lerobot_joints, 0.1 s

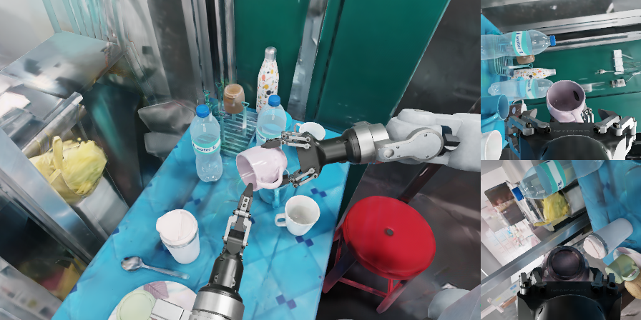R joints -72 40 6 122 161 -2 19, 450 -65 284, 65 71 -27, -55 19 -82, 70. L joints 54 -29 28 -109 -126 6 26, 414 10 288, 52 -86 2, -10 -4 99, 102. Camera 209 239 780, 44 -45 -78, -71 -70 0
{"right_j1.pos": -72.3, "right_j2.pos": 39.6, "right_j3.pos": 6.2, "right_j4.pos": 121.5, "right_j5.pos": 161.1, "right_j6.pos": -1.6, "right_j7.pos": 18.6, "right_grip.pos": 68, "left_j1.pos": 54.3, "left_j2.pos": -28.6, "left_j3.pos": 27.6, "left_j4.pos": -109.4, "left_j5.pos": -126.4, "left_j6.pos": 6.0, "left_j7.pos": 25.8, "left_grip.pos": 100}

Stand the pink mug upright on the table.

{"right_j1.pos": -72.3, "right_j2.pos": 39.6, "right_j3.pos": 6.3, "right_j4.pos": 121.5, "right_j5.pos": 161.1, "right_j6.pos": -1.6, "right_j7.pos": 18.6, "right_grip.pos": 29, "left_j1.pos": 52.7, "left_j2.pos": -32.0, "left_j3.pos": 27.6, "left_j4.pos": -108.9, "left_j5.pos": -125.2, "left_j6.pos": 4.4, "left_j7.pos": 22.2, "left_grip.pos": 100}
